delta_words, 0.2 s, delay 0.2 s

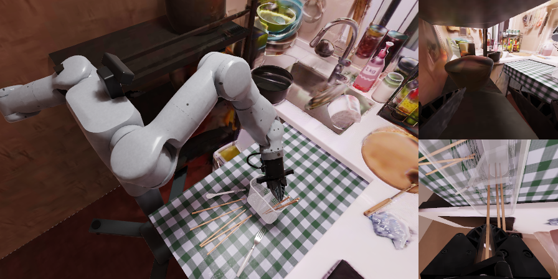R 251 775 333, 21 64 -74, 92 12 36, 5. L -338 756 917, 92 26 29, 30 0 -96, 82. Camera 966, 0 79 61, 100 0 0

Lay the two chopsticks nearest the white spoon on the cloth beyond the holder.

R down 3 away 1 tipaway 0 open 11 L open 1
